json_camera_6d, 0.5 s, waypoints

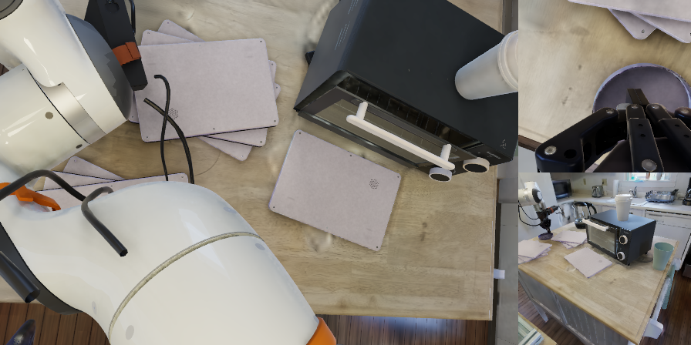R -291 -136 647, -19 4 98, 30 95 2, 2. Camera 735, 26 -8 -96
{"arm": {"position": [-0.291, -0.136, 0.647], "rotation": [0.935, -0.295, 0.197, 0.297, 0.955, 0.019], "gripper": 0.002}}

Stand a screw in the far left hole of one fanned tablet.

{"arm": {"position": [-0.258, -0.186, 0.628], "rotation": [0.846, -0.380, -0.374, 0.458, 0.877, 0.145], "gripper": 0.000}}
